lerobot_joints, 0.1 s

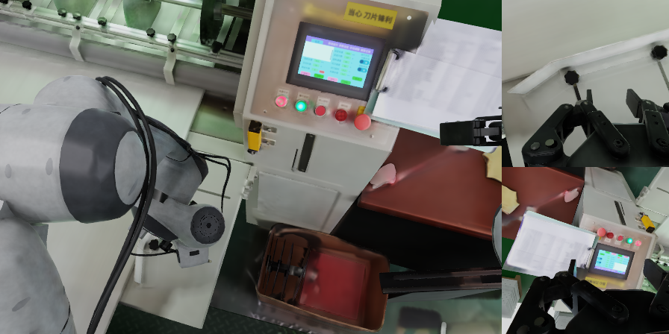R joints -5 -62 -8 -160 -4 126 -10, 349 -302 649, 47 -1 -88, -1 100 -1, 88. L joints -3 41 -6 -138 112 151 6, 389 208 117, 26 36 -89, 80 -59 0, 50. Camera 110 16 1098, 41 -2 -91, -5 -100 0
{"right_j1.pos": -4.5, "right_j2.pos": -62.2, "right_j3.pos": -7.5, "right_j4.pos": -159.7, "right_j5.pos": -4.1, "right_j6.pos": 125.9, "right_j7.pos": -9.8, "right_grip.pos": 100, "left_j1.pos": -3.4, "left_j2.pos": 40.9, "left_j3.pos": -5.6, "left_j4.pos": -137.8, "left_j5.pos": 112.1, "left_j6.pos": 150.8, "left_j7.pos": 6.3, "left_grip.pos": 57}

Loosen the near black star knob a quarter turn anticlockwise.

{"right_j1.pos": -4.5, "right_j2.pos": -62.2, "right_j3.pos": -7.5, "right_j4.pos": -159.7, "right_j5.pos": -4.1, "right_j6.pos": 125.9, "right_j7.pos": -9.8, "right_grip.pos": 100, "left_j1.pos": -1.3, "left_j2.pos": 47.0, "left_j3.pos": -4.6, "left_j4.pos": -136.3, "left_j5.pos": 120.3, "left_j6.pos": 149.0, "left_j7.pos": -1.8, "left_grip.pos": 57}
